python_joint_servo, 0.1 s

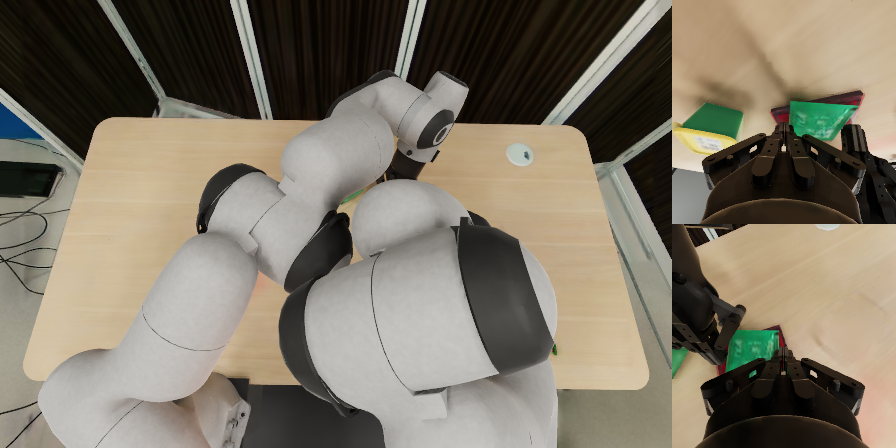R joints -103 -34 109 -159 -53 195 57, 417 -225 36, 36 -26 -90, -56 -83 2, 1. L joints -36 58 -5 -64 2 90 -51, 480 -142 34, -44 31 -85, -56 -83 -1, 1. Camera 77 -16 898, 37 0 -93, 2 -100 1
right.servo_j([-1.791, -0.590, 1.894, -2.770, -0.919, 3.405, 0.999])
right.gripper.move(0.001)
left.servo_j([-0.621, 1.016, -0.081, -1.125, 0.034, 1.577, -0.883])
left.gripper.move(0.001)

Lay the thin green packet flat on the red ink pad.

right.servo_j([-1.777, -0.612, 1.864, -2.792, -0.918, 3.448, 0.991])
right.gripper.move(0.000)
left.servo_j([-0.610, 1.004, -0.082, -1.138, 0.030, 1.582, -0.870])
left.gripper.move(0.000)
